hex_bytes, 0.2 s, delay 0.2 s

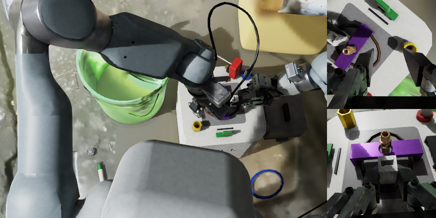R 216 1178 429, -76 65 -6, -8 0 100, 22. L 131 1114 369, 22 97 -7, -72 11 -69, 40. Camera 1450, 0 95 32, 100 0 0

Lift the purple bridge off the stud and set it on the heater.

800800800800800800FFF7F479680D7B079A9C599F
